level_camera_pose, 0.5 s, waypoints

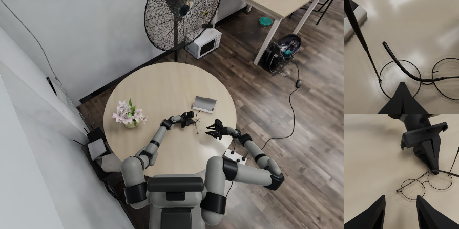R 213 1109 493, -87 43 23, 29 7 95, 36. L 131 1186 593, 86 51 4, 4 1 -100, 0. Camera 1201, -2 87 49, 100 2 0
R553777373413543523529507595036 L533797398586551504504501400000

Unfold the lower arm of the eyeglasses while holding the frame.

R552778375418548531543517589027 L533797398586552503503499400000
